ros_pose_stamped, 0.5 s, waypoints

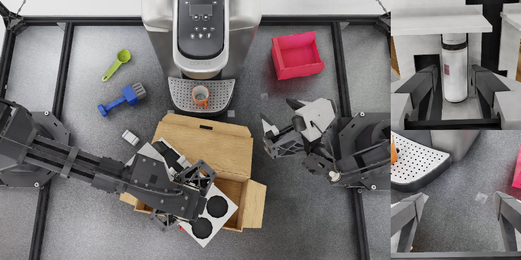R 74 -172 146, 78 39 -48, 47 -88 3, 67. L -117 47 131, 14 10 -98, 74 -67 4, 32. Camera -165 1 815, 27 2 -96, 1 -100 -2
right_pose: {position: {x: 0.0740, y: -0.1717, z: 0.1458}, orientation: {x: -0.835, y: -0.214, z: -0.496, w: 0.109}}
right_gripper: {position: 0.0669}
left_pose: {position: {x: -0.1172, y: 0.0474, z: 0.1309}, orientation: {x: -0.909, y: -0.407, z: -0.086, w: 0.017}}
left_gripper: {position: 0.0324}

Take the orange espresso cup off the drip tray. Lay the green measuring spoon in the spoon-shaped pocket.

right_pose: {position: {x: 0.1081, y: -0.1013, z: 0.1322}, orientation: {x: -0.852, y: -0.131, z: -0.504, w: 0.056}}
right_gripper: {position: 0.0678}
left_pose: {position: {x: -0.1113, y: 0.0538, z: 0.1805}, orientation: {x: -0.907, y: -0.412, z: -0.086, w: 0.018}}
left_gripper: {position: 0.0448}
